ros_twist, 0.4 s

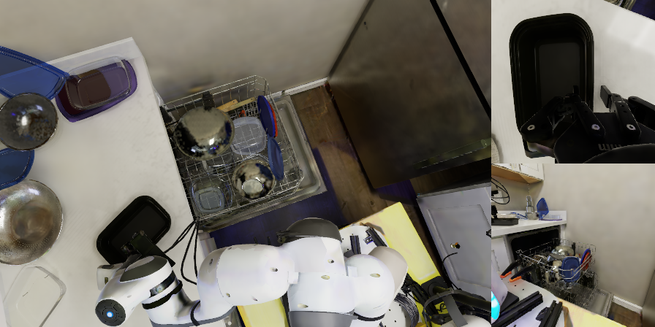R 343 531 45, 32 -9 -94, -90 -35 -27, 41. Camera 276 224 1160, 17 -8 -98, -41 -91 0

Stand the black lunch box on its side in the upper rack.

twist: {linear: {x: 0.009, y: -0.002, z: -0.028}, angular: {x: 0.00, y: 0.00, z: 0.00}}
gripper: {position: 0.040}
